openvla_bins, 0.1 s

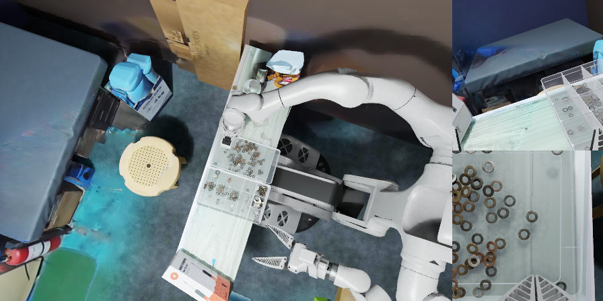R 14 -58 1271, -6 24 97, -95 -30 2, 0. L 131 339 1091, -88 -26 41, 42 -82 38, 119. Camera 1278, 0 -10 -99

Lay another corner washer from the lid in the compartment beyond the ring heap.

128 127 126 128 128 128 0 128 128 128 128 128 128 253
